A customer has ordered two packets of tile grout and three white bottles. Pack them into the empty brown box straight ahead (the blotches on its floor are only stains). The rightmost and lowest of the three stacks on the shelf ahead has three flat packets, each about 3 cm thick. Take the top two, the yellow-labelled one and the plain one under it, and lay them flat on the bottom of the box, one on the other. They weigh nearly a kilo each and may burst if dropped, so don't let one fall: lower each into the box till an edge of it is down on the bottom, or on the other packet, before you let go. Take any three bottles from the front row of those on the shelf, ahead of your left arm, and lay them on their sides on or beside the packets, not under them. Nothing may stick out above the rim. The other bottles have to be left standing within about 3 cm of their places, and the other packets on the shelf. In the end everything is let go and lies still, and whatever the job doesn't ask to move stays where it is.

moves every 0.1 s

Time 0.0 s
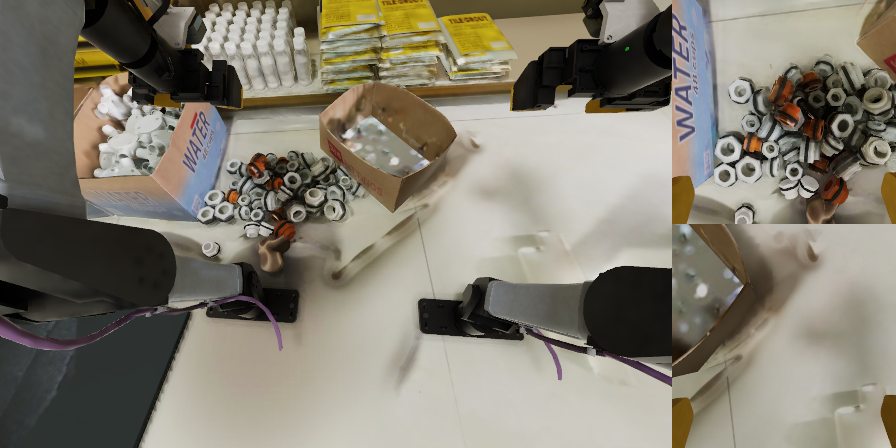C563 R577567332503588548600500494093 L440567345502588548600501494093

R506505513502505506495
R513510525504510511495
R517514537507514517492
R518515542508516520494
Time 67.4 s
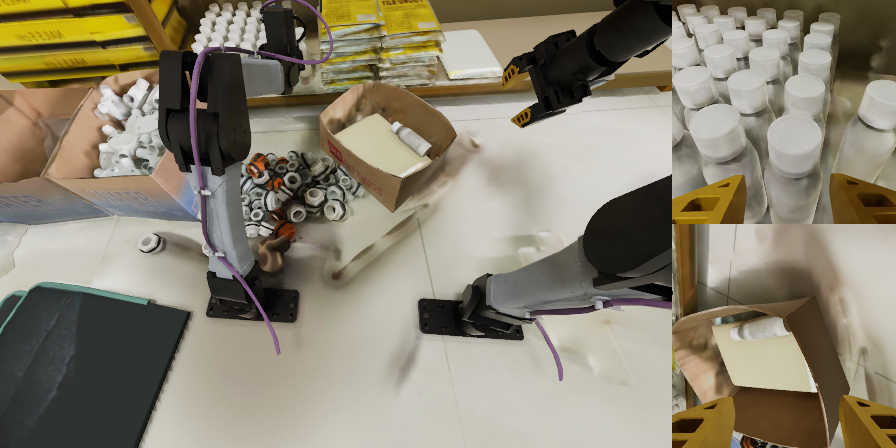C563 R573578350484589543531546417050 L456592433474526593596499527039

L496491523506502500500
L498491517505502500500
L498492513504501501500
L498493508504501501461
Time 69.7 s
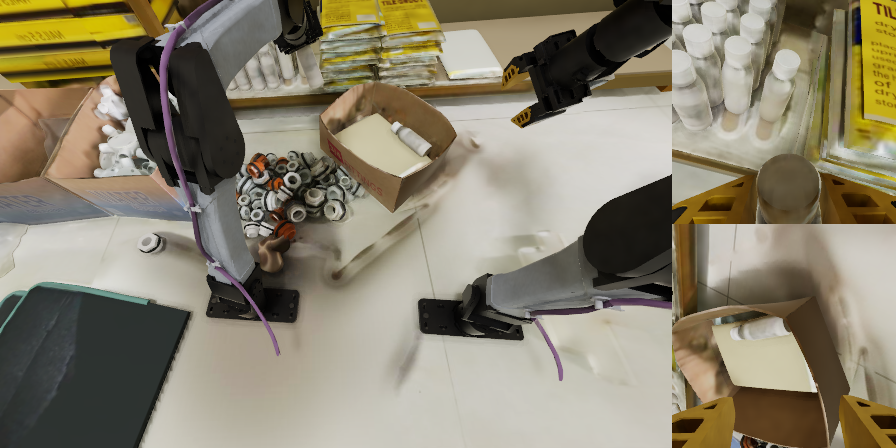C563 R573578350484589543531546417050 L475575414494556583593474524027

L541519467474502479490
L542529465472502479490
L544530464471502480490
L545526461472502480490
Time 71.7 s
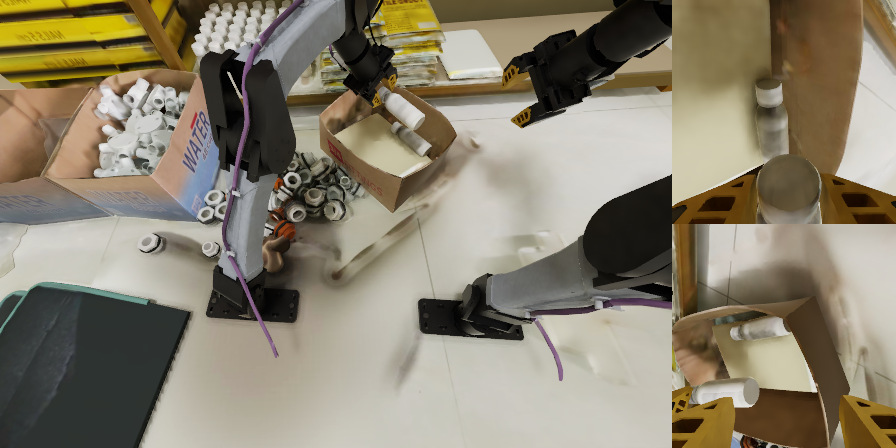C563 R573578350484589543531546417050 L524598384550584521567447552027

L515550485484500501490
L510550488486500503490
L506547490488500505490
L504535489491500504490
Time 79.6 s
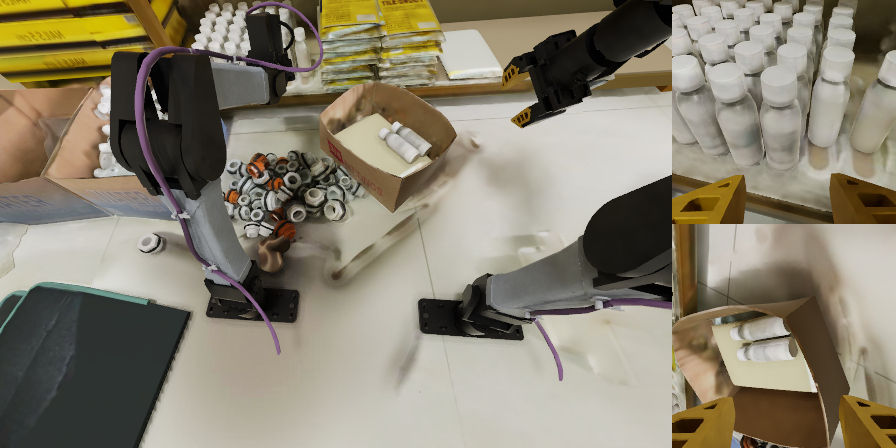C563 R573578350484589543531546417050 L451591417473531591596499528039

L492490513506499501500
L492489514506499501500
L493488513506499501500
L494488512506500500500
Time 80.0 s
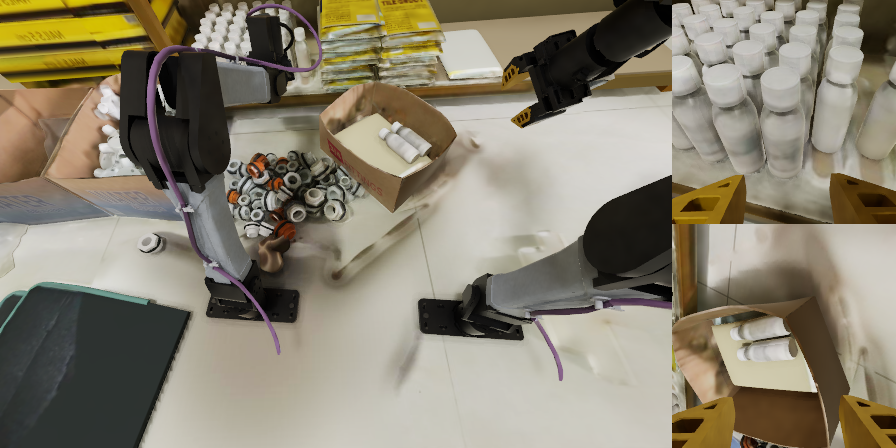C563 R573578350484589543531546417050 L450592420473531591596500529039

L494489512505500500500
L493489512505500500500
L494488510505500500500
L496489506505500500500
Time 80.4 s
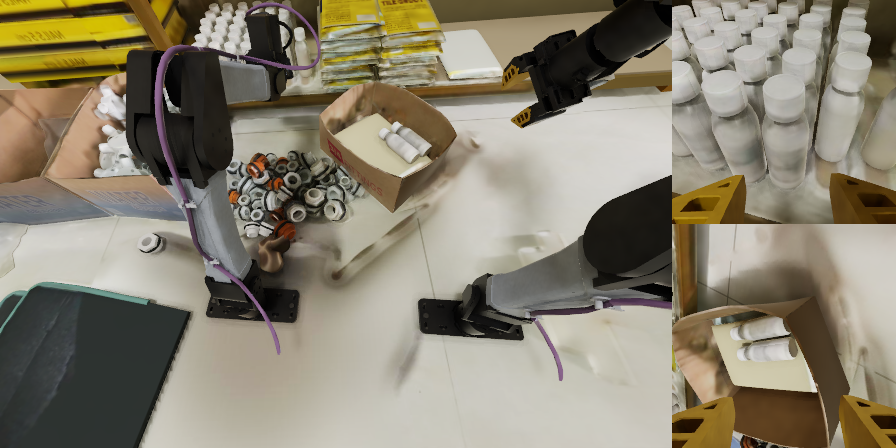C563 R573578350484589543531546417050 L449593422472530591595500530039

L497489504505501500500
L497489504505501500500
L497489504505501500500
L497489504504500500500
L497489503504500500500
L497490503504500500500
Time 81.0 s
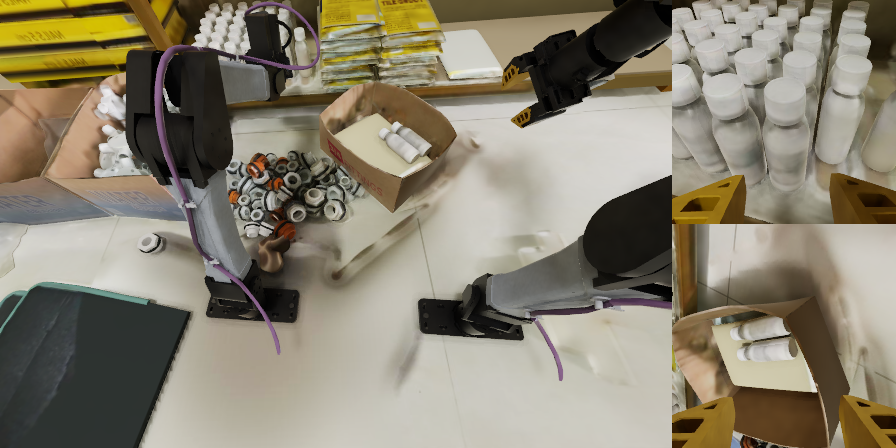C563 R573578350484589543531546417050 L449592422472530591596500530039

L498491503504500500500
L498491503504500500500
L498491503503500501500
L498492502503500501500
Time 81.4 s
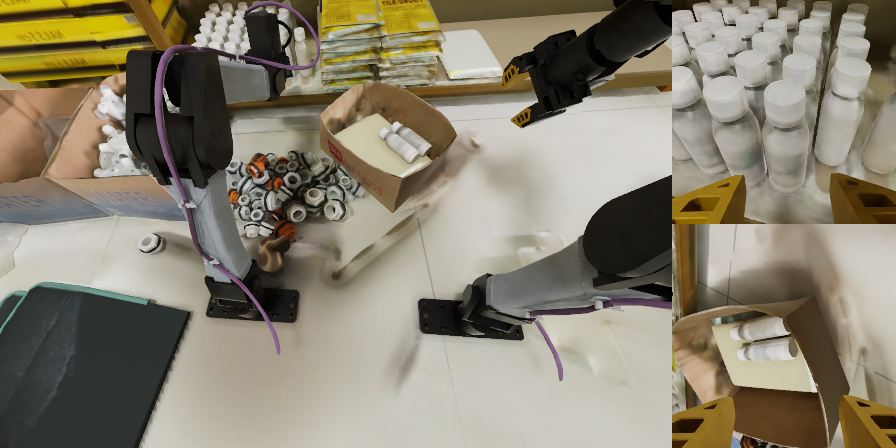C563 R573578350484589543531546417050 L449592422472529591596500530039

L498492502503500500500
L498492502503500500500
L498492502503500500500
L498492502503500500500
L498492502503500500500
L498492502503500500500
L498492502
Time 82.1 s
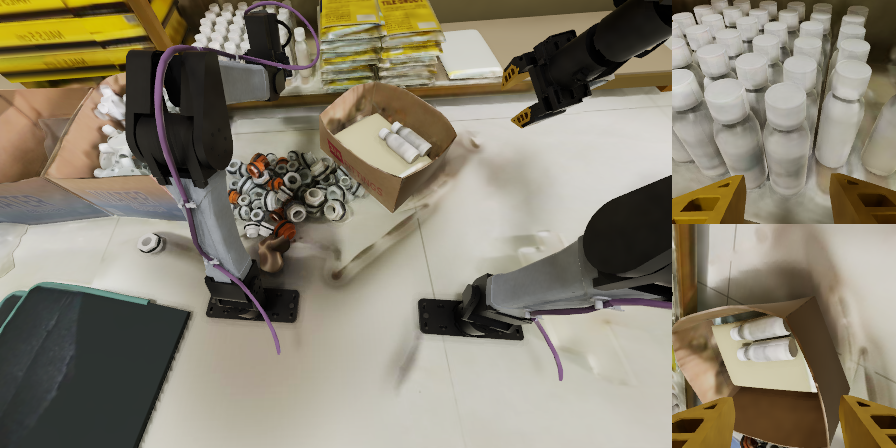C563 R573578350484589543531546417050 L449591423472528592596500530039

L499494502
L500495502
L501495501
L501496501
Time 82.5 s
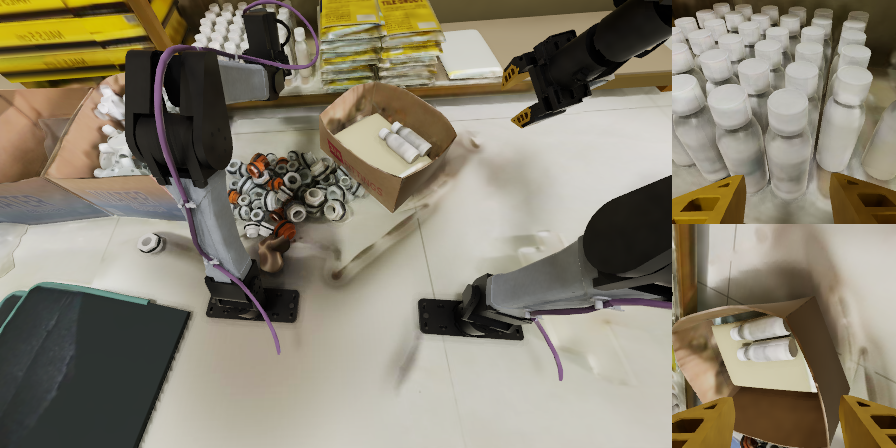C563 R573578350484589543531546417050 L448591423472527592595499530039

L500497501
L500497501
L497500513
L494503525502501500500
L493505531
L492509529502501501500
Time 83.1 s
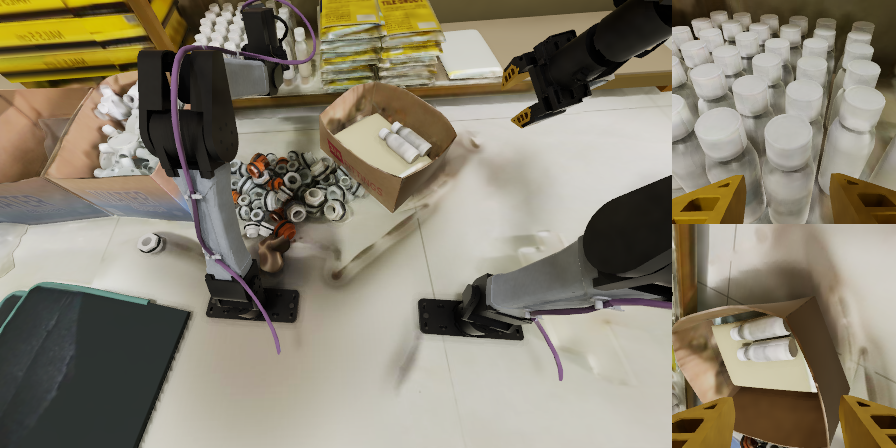C563 R573578350484589543531546417050 L446591430471525592595498530039

L495506523
L497502520502502501500
L499498515
L499498511
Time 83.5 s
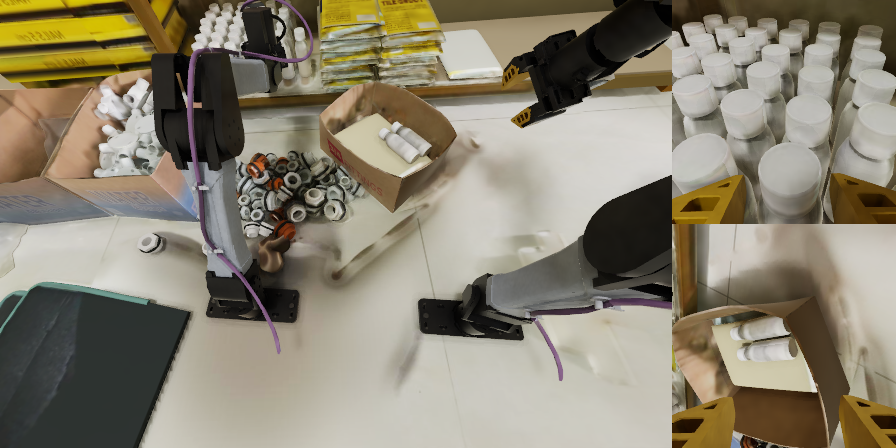C563 R573578350484589543531546417050 L444592437472523593596499529039

L500500506501501500461
L501502503500501500461
L501504501499500500473
L501504501499500500474
L501504501499500500474
L503494496
L504483490
L508477478496500498490
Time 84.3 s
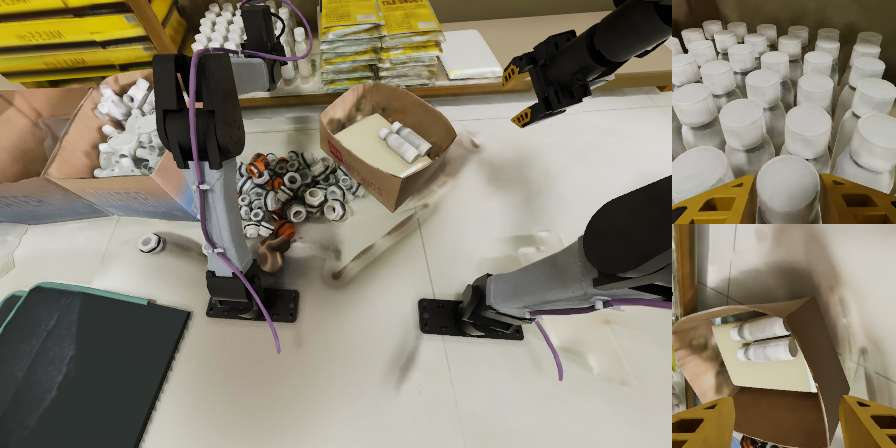C563 R573578350484589543531546417050 L444591437472523593596499529027

L511470465494501496490
L512465456493500494490
L520467451491501490490
L527476450488501488490
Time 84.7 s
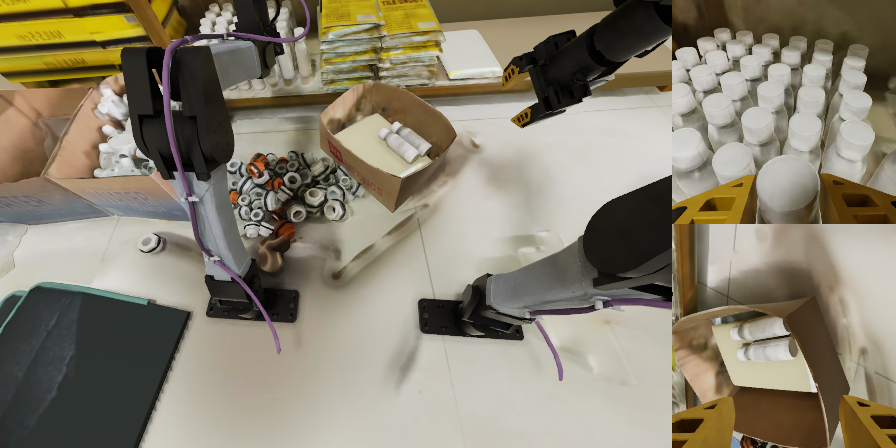C563 R573578350484589543531546417050 L446580428473527592596496529027

L528491452484501487490
L532505453479500485490
L535510454476500483490
L527505464482499486490
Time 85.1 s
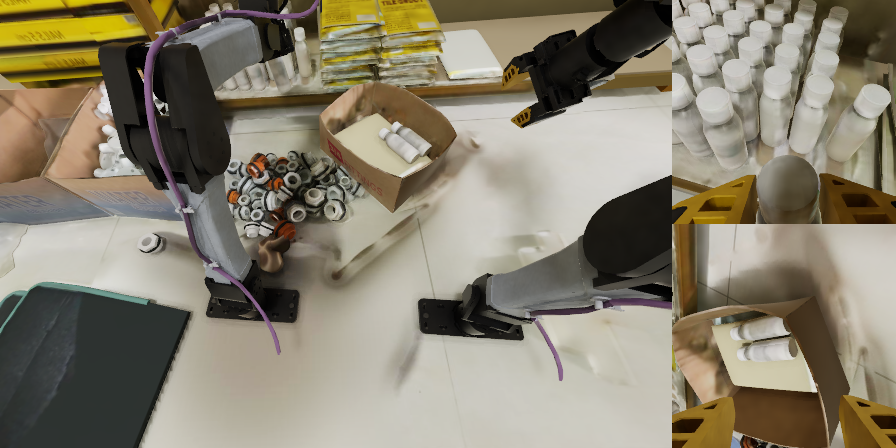C563 R573578350484589543531546417050 L455581419479546587595489529027

L529498464483499485490
L531497463482499484490
L537496460479499481490
L543499459477500480490
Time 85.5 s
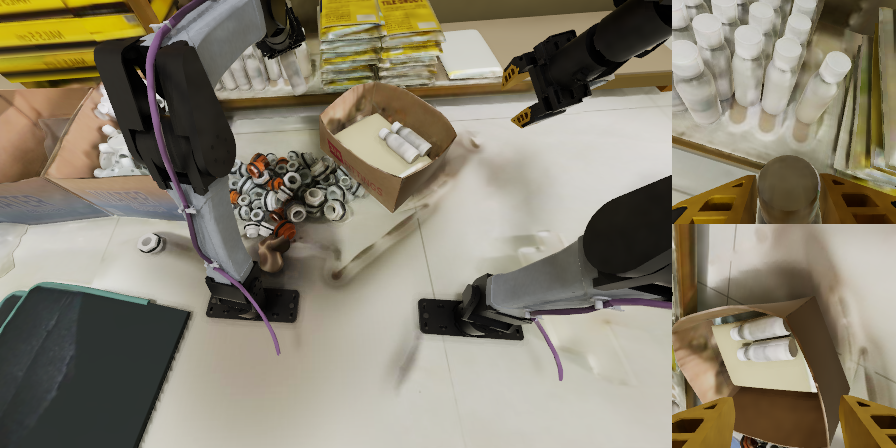C563 R573578350484589543531546417050 L464577413488558580593478530027

L544512457473500480490
L543527456470500481490
L542536454467499482490
L542535452467499483490
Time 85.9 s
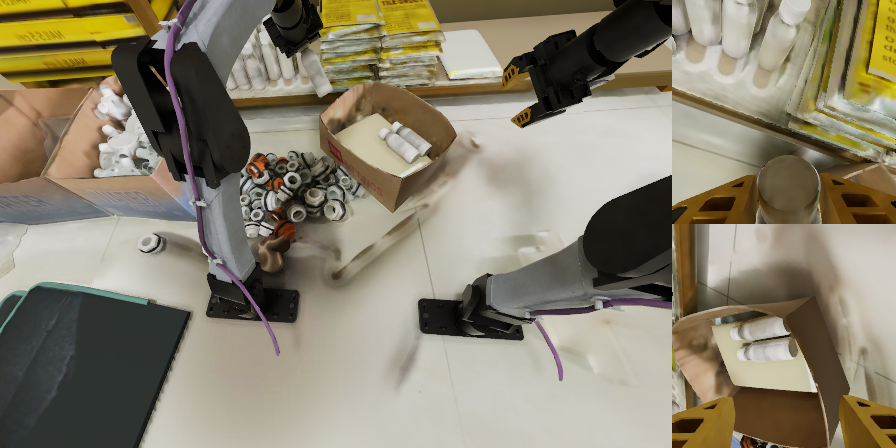C563 R573578350484589543531546417050 L477578406502574568588467533027

L532525459474499487490
L532522458476499488490
L533521457476499487490
L531519462478499489490
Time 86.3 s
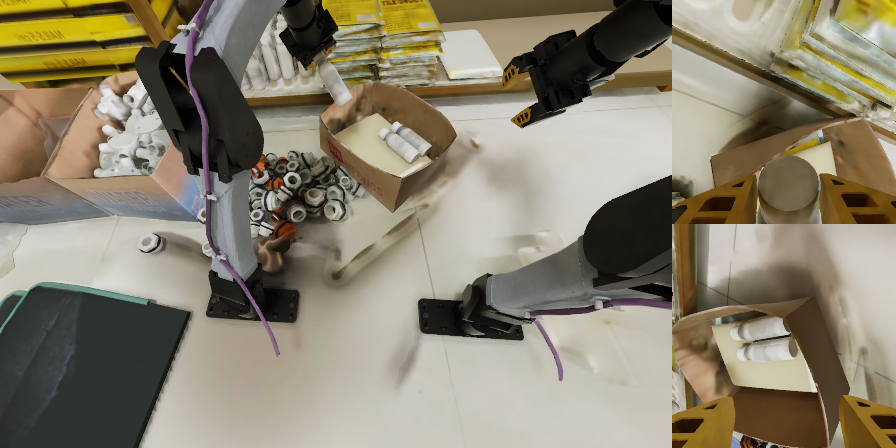C563 R573578350484589543531546417050 L487582399512583554584462539027

L534521460478500488490
L535522458477500488490
L533521459478499489490
L536522458477499489490
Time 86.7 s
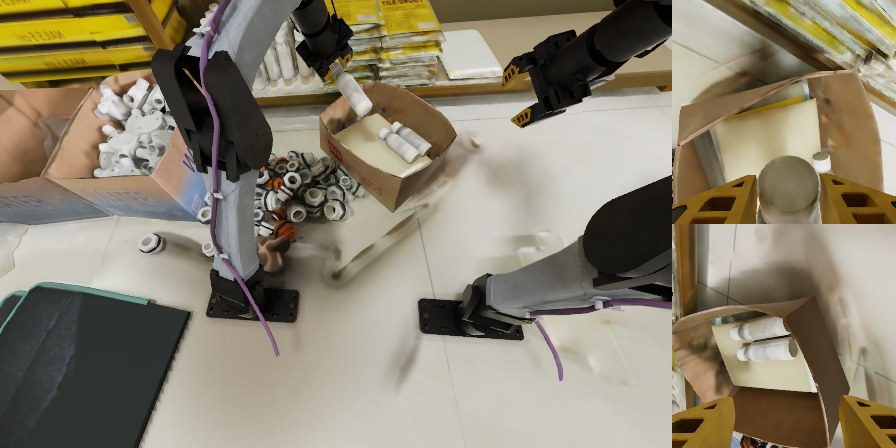C563 R573578350484589543531546417050 L497586392523588542579458544027

L538522457477499488490
L535519459478500489490
L535522459477500489490
L534529457475499491490
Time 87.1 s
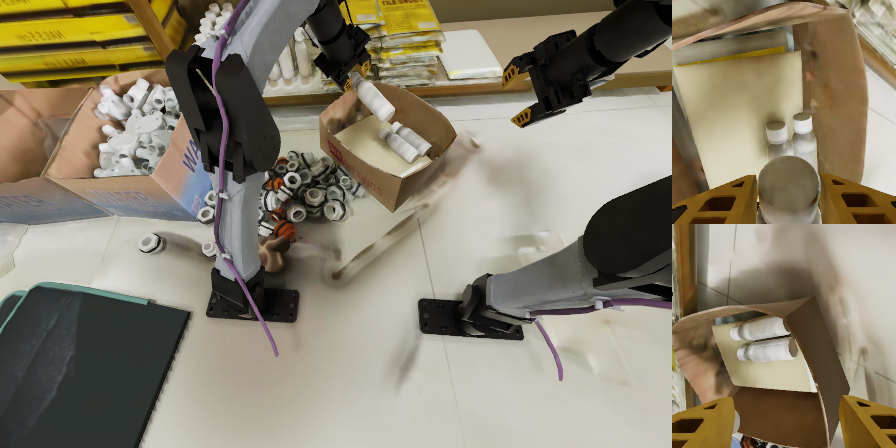C563 R573578350484589543531546417050 L508588385535588531574453548027

L532533457474499492490
L527544459474499496490
L522550464475499500490
L517550470477498502490
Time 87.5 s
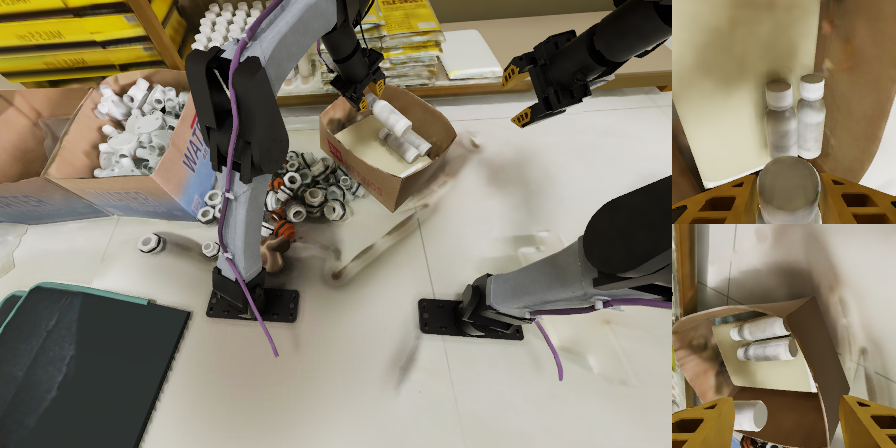C563 R573578350484589543531546417050 L516597378540590516572458555027

L511552477480498505490
L505551479482498507490
L501548481484499509490
L500537481486499508490
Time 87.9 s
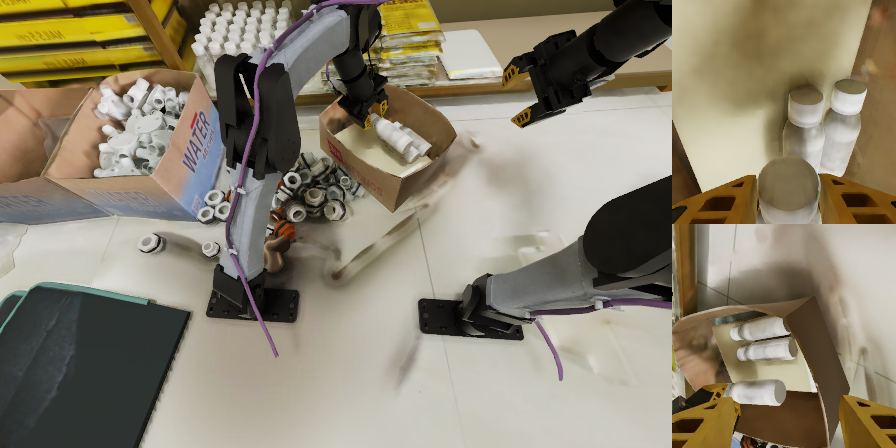C563 R573578350484589543531546417050 L518610378537593506573467560027

L499533481488499508490
L497527481489499508490
L496525482490499508490
L495526483490499509490
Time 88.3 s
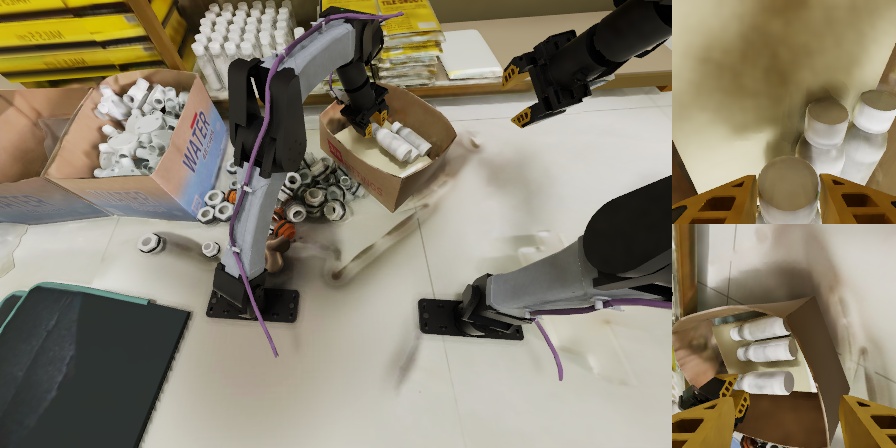C563 R573578350484589543531546417050 L519616377535594502574472561027

L495524483490499509490
L496521483491499508490
L496516483492499508490
L496513484493499507490
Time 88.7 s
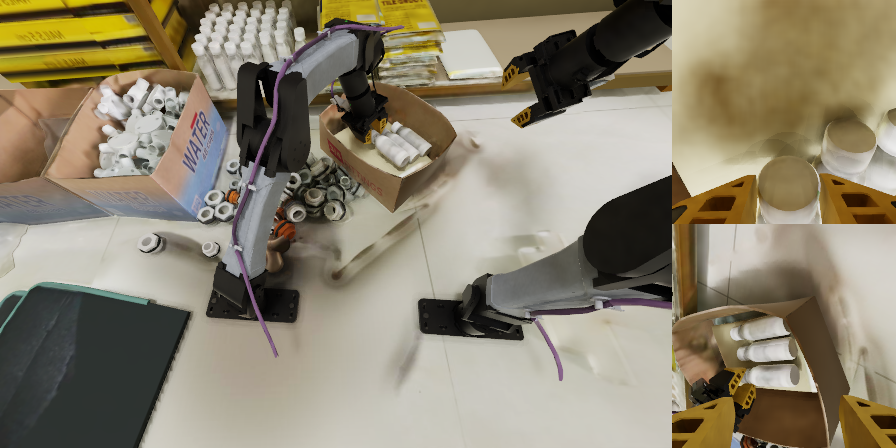C563 R573578350484589543531546417050 L519621377532595499575475562027

L496514484492499508490
L495514484492499507490
L495511484493499507490
L495508483493499507490
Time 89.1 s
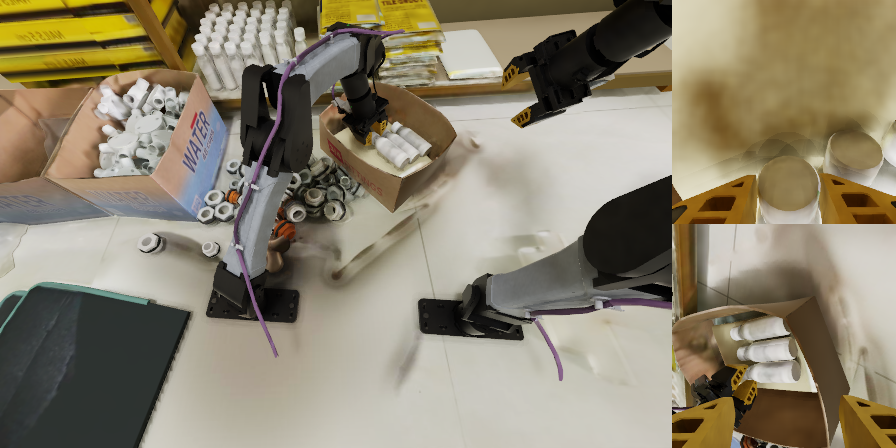C563 R573578350484589543531546417050 L519623377531595498575476562027

L495507483493499506490
L495506482493499506490
L495506482493499506490
L495506482493499506490
L495507482493499506490
L495506482493499506490
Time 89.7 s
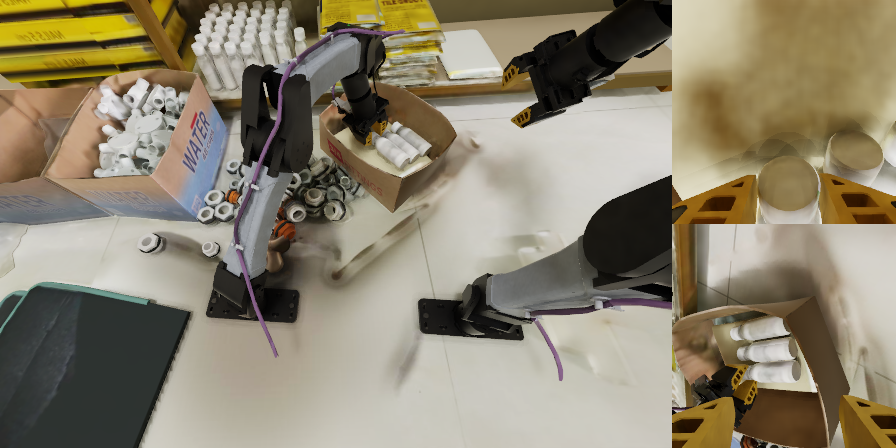C563 R573578350484589543531546417050 L519623377531595499575477562027

L495506483493499506490
L494506484493499506490
L493506484493499506490
L493506484493499505490
L493506485493499505490
L493506485493499505490
L494506484493499505490
L494506484493499505490
L493506485493499505490
L493506485493499505490
L493506484493500505490
L494506485493499505490
L493506485493499505490
L493506485493499505490
L494506484493500505490
L494506484493500505490
L494506484493500505490
L493506485493499505514
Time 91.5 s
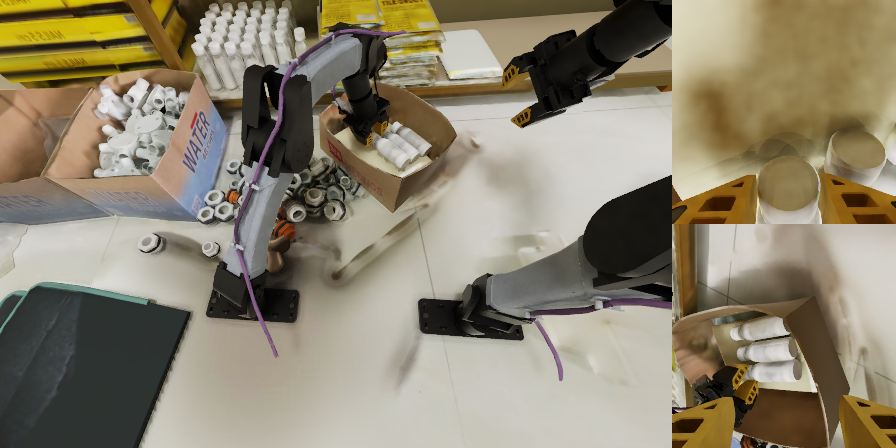C563 R573578350484589543531546417050 L520623377530595498575478563027

L494506484493500505513
L494505486494500505511
L495505487495500504500
L495505488495499504500
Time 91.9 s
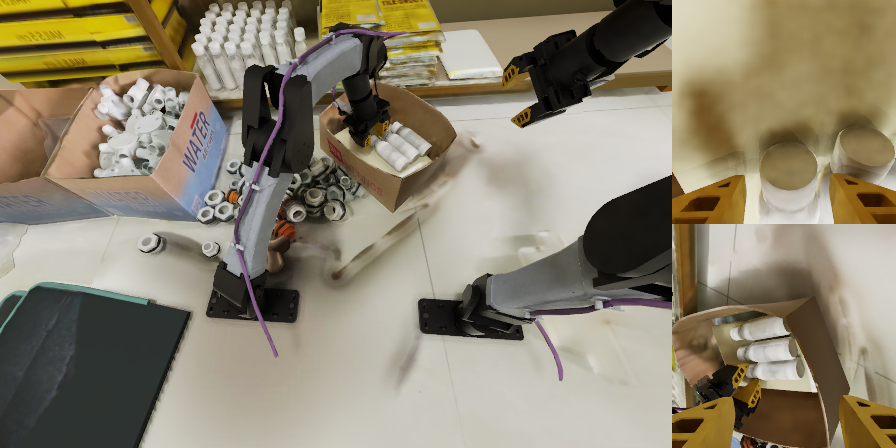C563 R573578350484589543531546417050 L519623376530595497575479563039

L495505489495499504500
L493493494497500502500
L492481500500500500500
L492463502503500496500
L491451501506500493500
L485440495508501490500
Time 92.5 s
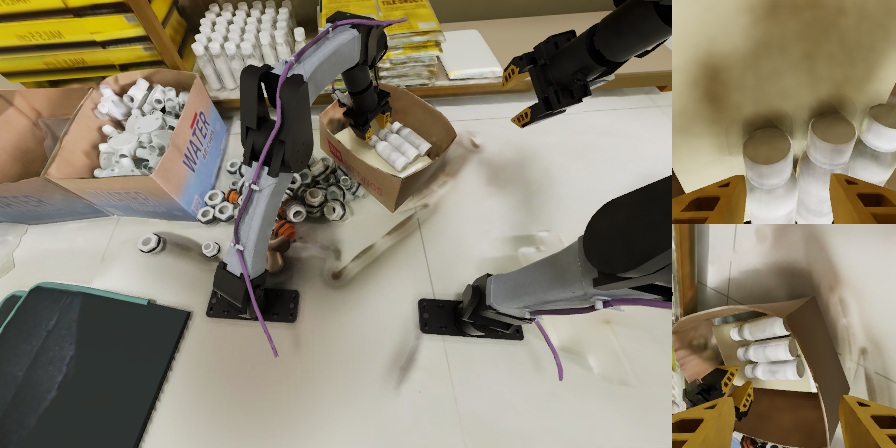C563 R573578350484589543531546417050 L519617378532595501574474562039

L481424490512502487500
L470420482516505491500
L461427480520507496500
L458447480519508502500
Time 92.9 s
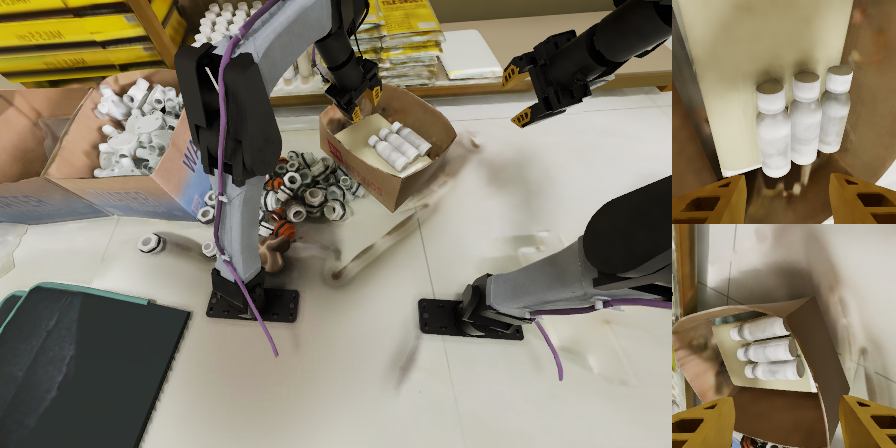C563 R573578350484589543531546417050 L511596373539591513573460556039

L456463482518508506500
L459474487516508508500
L458477487516507510500
L457474487518507510500
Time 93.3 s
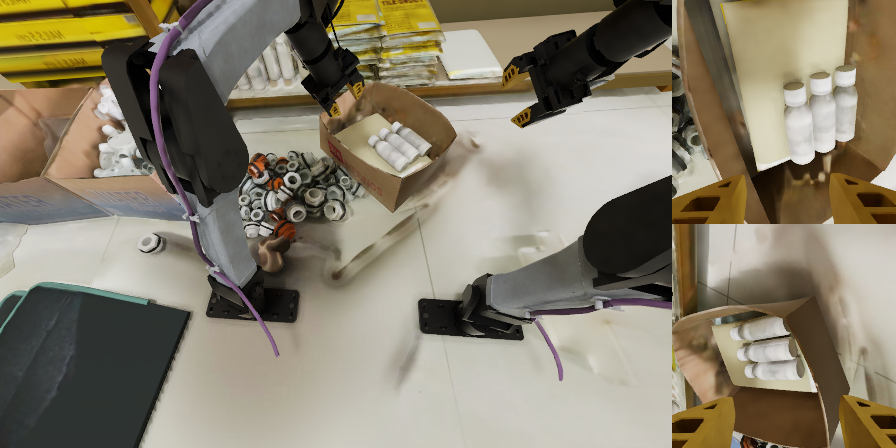C563 R573578350484589543531546417050 L500589369535591523579459546039

L458473486518507510500
L456470486519507510500
L457471487518507510500
L458475487517506510500
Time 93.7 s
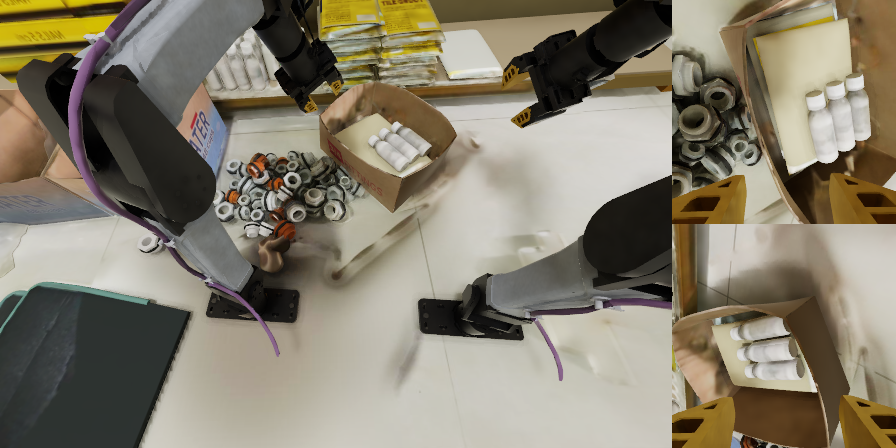C563 R573578350484589543531546417050 L488581364529589534584459535039

L469482491513505508500
L473485491511504508500
L477487492510504507500
L476488491510503507500
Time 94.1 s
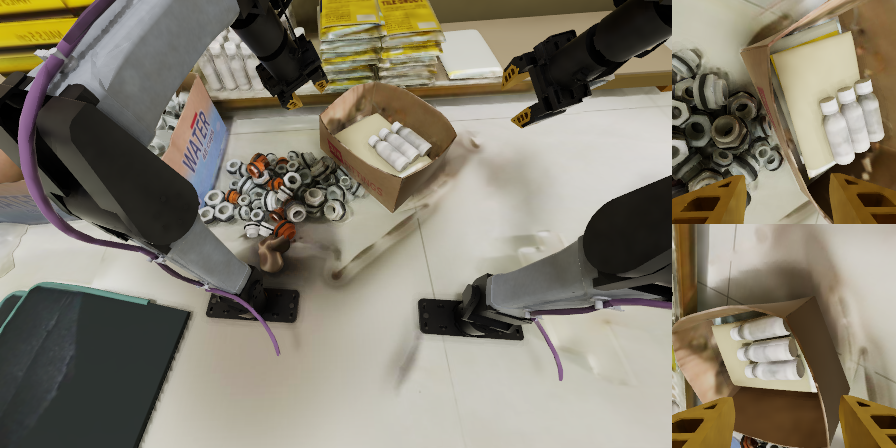C563 R573578350484589543531546417050 L482578362525588540588462529039

L477486492510503506500
L480485493509502505500
L483487494508502504500
L484490494507502504500
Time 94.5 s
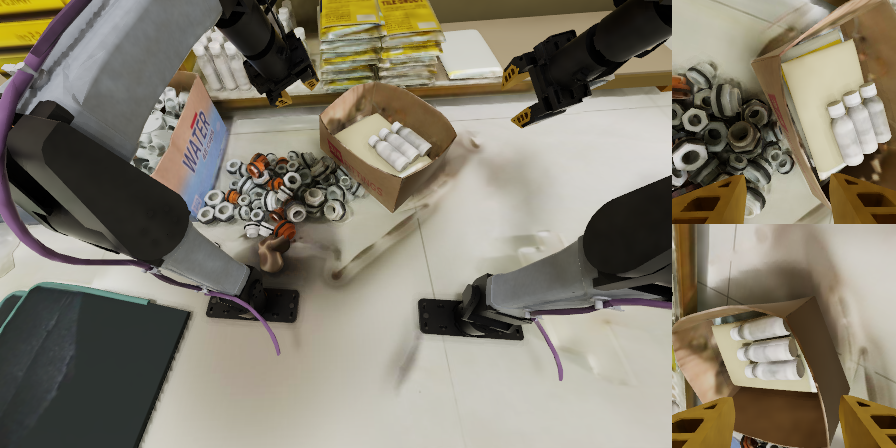C563 R573578350484589543531546417050 L478575361523587544590463525039

L485491493507502504500
L485491493507502504500
L486491494507501503500
L488492495506501502500
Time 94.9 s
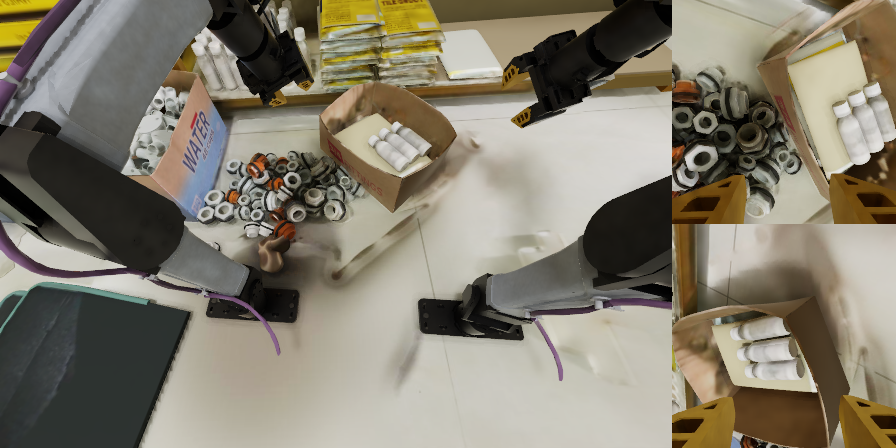C563 R573578350484589543531546417050 L475574360522586546591465522039

L490493496505500502500
L492494497505500502500
L493494497505500502500
L493494497504500501500
L493494496504500501500
L494494496504500501500
L494494496504500501500
L494494496504500501500
L494494496504500501500
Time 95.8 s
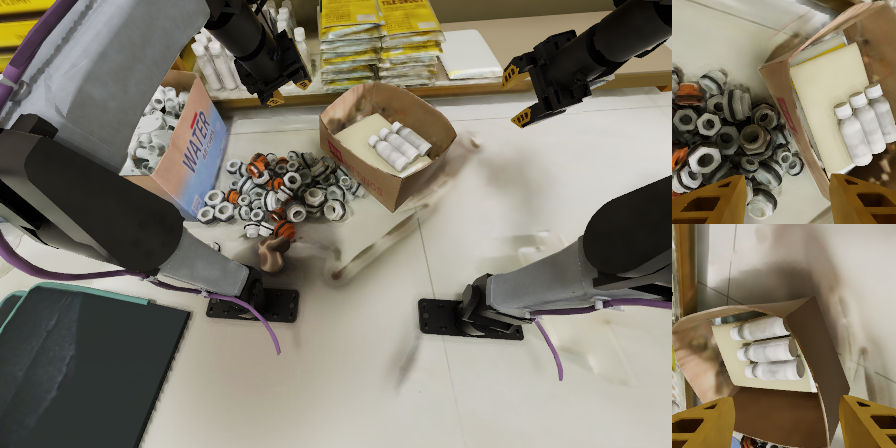C563 R573578350484589543531546417050 L475574360521586547591465522039

L494494496504500501500
L494495497504500501500
L495496499503500501500
L497499501
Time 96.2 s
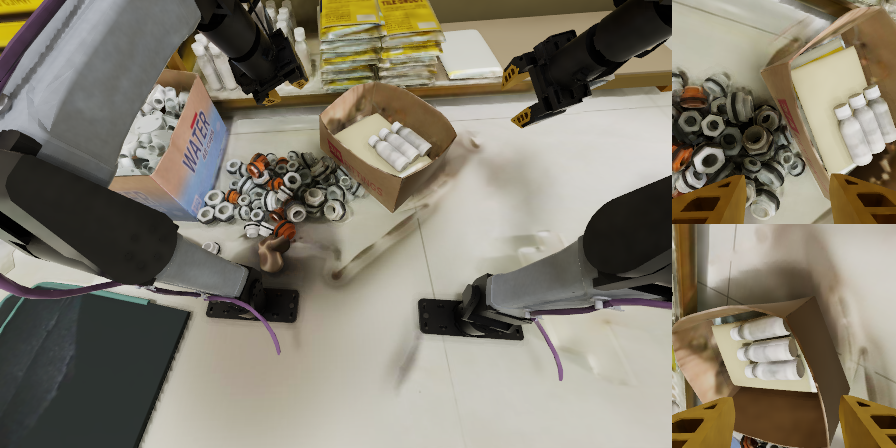C563 R573578350484589543531546417050 L473572358521584550591465521039

L499501501
hold
hold
hold
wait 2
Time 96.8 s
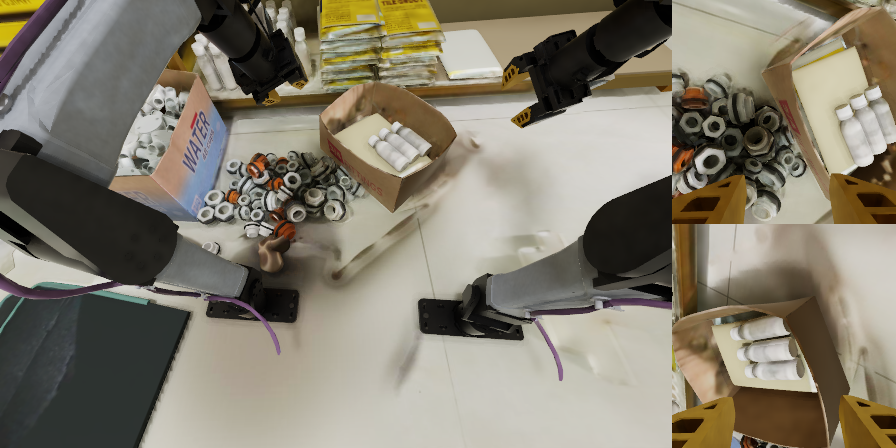C563 R573578350484589543531546417050 L473573359521584550591465521039

hold
hold
hold
hold
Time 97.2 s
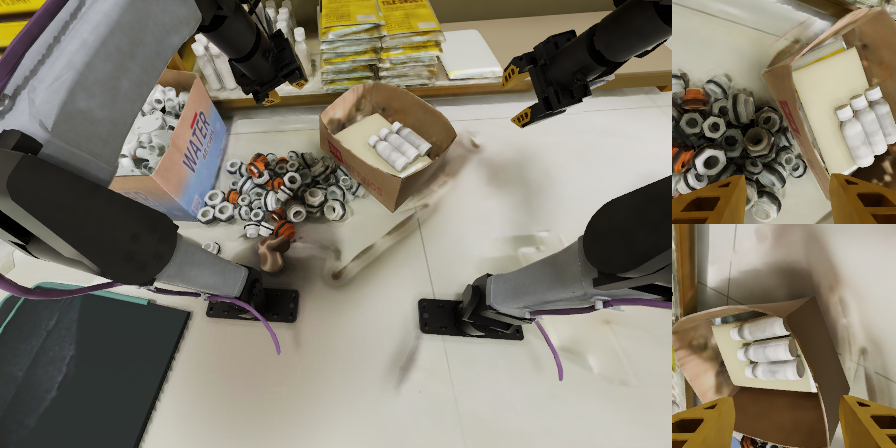C563 R573578350484589543531546417050 L473573359521584550592465521039

hold
hold
hold
hold
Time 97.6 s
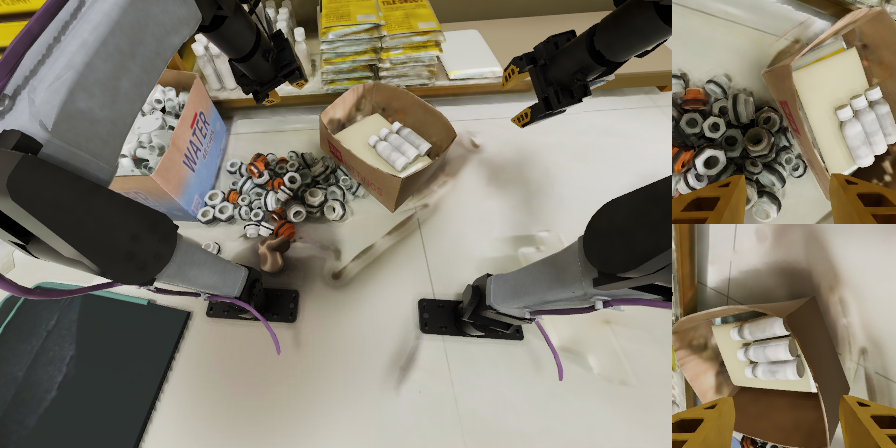C563 R573578350484589543531546417050 L473573359521584550592465521039

hold
hold
hold
hold
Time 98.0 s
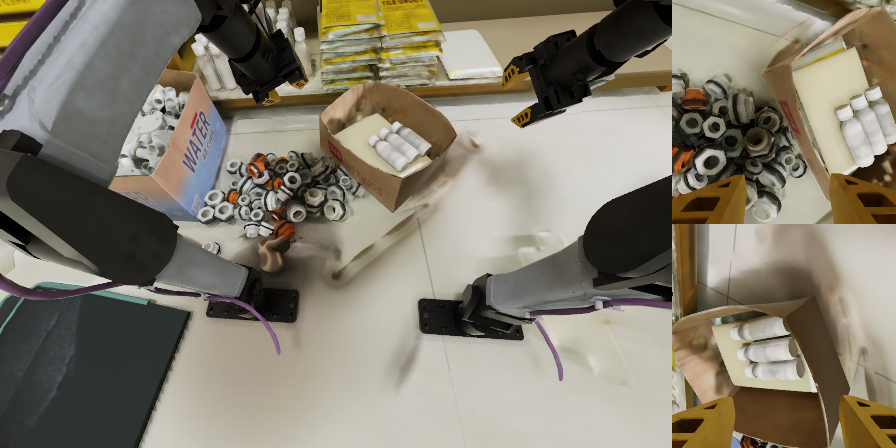C563 R573578350484589543531546417050 L473573359521584550592465521039

done
